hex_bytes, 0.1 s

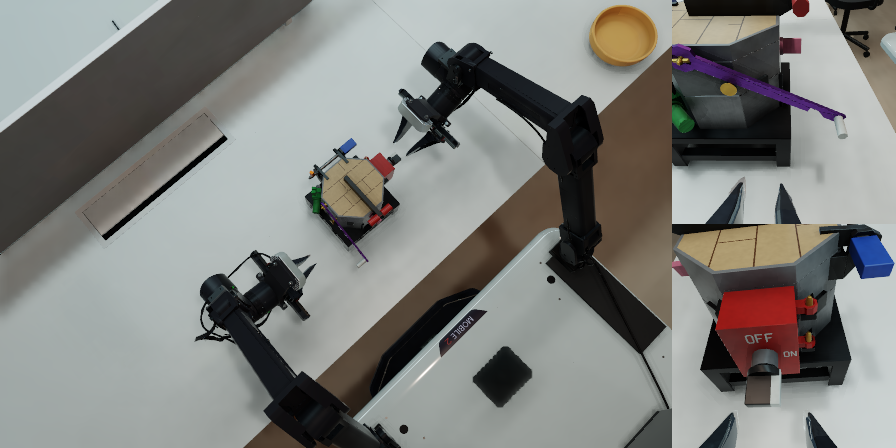R 126 1073 410, -63 50 -59, -63 10 77, 39. L -79 1069 152, 71 34 62, 64 4 -76, 19. Camera 1200, -2 98 22, 100 2 0

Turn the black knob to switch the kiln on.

7FF8057CB80C7FF8008A5800800800800800800C4B
